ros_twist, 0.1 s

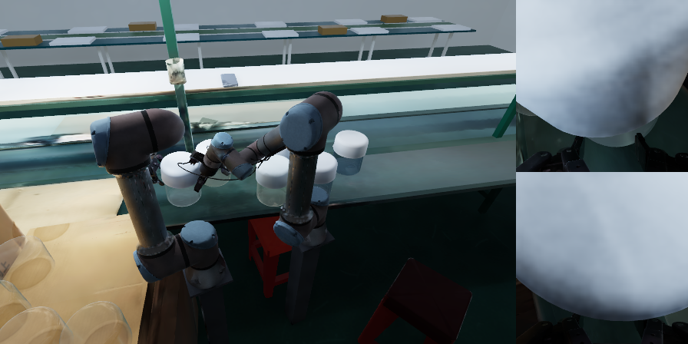R 354 141 125, 34 31 -89, 76 -64 7, 61. L 462 277 127, -14 -49 -86, -74 63 -24, 60. Camera -662 319 969, 72 -33 -61, -41 -91 0

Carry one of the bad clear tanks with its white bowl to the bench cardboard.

right_twist: {linear: {x: 0.034, y: 0.048, z: 0.001}, angular: {x: 0.01, y: 0.01, z: 0.06}}
right_gripper: {position: 0.060}
left_twist: {linear: {x: 0.024, y: 0.055, z: 0.005}, angular: {x: 0.03, y: -0.02, z: 0.07}}
left_gripper: {position: 0.060}
